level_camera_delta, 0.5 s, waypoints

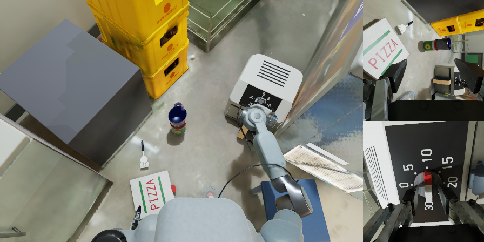R 399 1179 575, 34 71 62, -34 71 -62, 34. L -193 1138 37, 8 47 88, 24 -86 44, 79. Camera 1449, -1 93 37, 100 1 0

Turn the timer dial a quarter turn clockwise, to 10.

R476448457500500500501 L500500500500500500501
